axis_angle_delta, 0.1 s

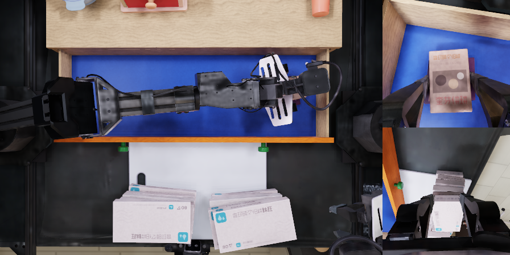R -185 -284 197, -5 34 -94, -98 -18 -1, 35. L 90 -229 51, 13 -59 -79, -98 -21 0, 56. Camera 1 -3 755, -1 1 -100, 0 -100 -1

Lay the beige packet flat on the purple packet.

right rotation: -0.83 0.25 -0.49 0.1; gripper: 3.4
left position: -0.1 0.0 -0.4; rotation: 0.16 -0.26 -0.95 0.1; gripper: 4.5
